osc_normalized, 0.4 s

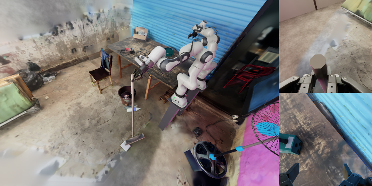R 629 -768 420, 42 -23 -88, -47 -88 1, 88. L 234 890 520, 13 74 -66, 95 -28 -13, 23. Camera -281 1294 1109, 47 -46 -75, -64 -77 8

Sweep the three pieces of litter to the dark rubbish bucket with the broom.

[0.000, 0.000, 0.000, 0.000, 0.000, 0.000, -1.00, -0.333, 0.387, -0.014, 0.007, 0.018, 0.039, 1.00]
